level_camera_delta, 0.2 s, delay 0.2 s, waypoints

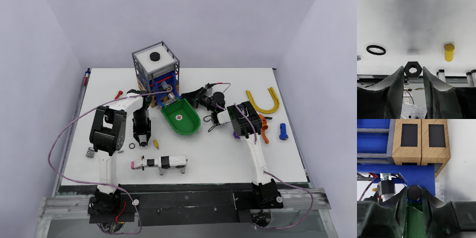R 52 922 701, -82 -1 57, 0 100 1, 22. L -147 945 439, 2 96 -26, 99 1 11, 28. Camera 981, 2 86 52, 100 -2 0

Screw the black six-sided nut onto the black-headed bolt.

R500500500500501500478 L499499501500500500472
